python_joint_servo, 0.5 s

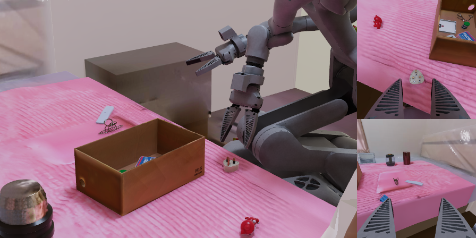R joints -127 3 9 -163 4 -17 5, 341 -272 162, 93 -3 -37, -2 -100 3, 119. L joints -72 41 155 -156 -165 -66 59, 380 269 89, 36 31 -88, 66 -75 0, 74. Camera 1016 1764 833, -27 -88 -38, -96 29 0
right.servo_j([-2.214, 0.060, 0.153, -2.837, 0.072, -0.299, 0.087])
right.gripper.move(0.119)
left.servo_j([-1.253, 0.710, 2.705, -2.718, -2.871, -1.145, 1.037])
left.gripper.move(0.074)

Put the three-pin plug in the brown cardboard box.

left.servo_j([-1.225, 0.697, 2.711, -2.713, -2.859, -1.165, 1.023])
left.gripper.move(0.075)
